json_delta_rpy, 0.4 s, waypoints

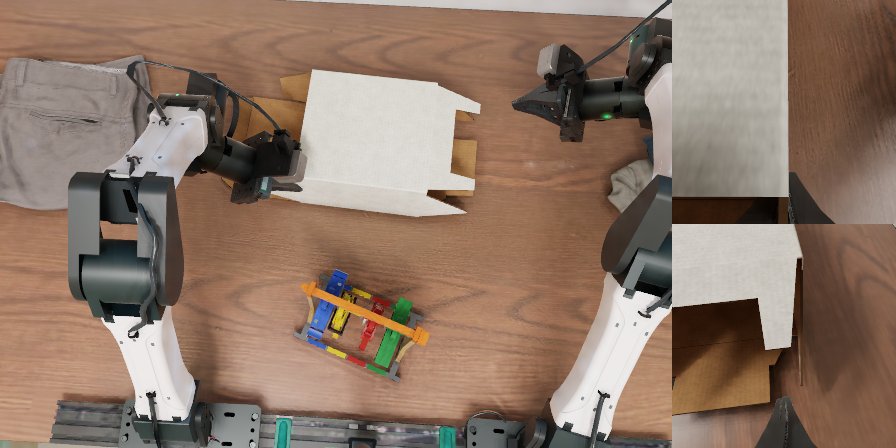R 496 -214 136, 16 82 -55, 98 -21 -2, 0. L 367 126 74, -6 -75 -66, -100 8 0, 3. Camera 48 39 921, 29 2 -96, 6 -100 0

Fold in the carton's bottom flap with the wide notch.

{"right": {"position": {"x": 2.7, "y": 39.3, "z": 0.4}, "rotation": {"roll": -1.2, "pitch": 0.3, "yaw": -1.5}}, "left": {"position": {"x": 1.9, "y": 0.8, "z": -0.9}, "rotation": {"roll": 0.6, "pitch": 0.1, "yaw": 0.1}, "grip": 0.00}}
